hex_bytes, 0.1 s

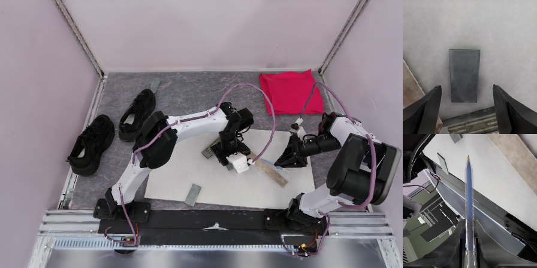R 253 735 297, -77 64 2, 61 75 -26, 9. L 83 804 349, 18 91 -38, -90 -1 -44, 60. Camera 851, -2 87 50, 100 3 0

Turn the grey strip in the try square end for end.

800800800800800800FFF7E48048317FD8017F141C
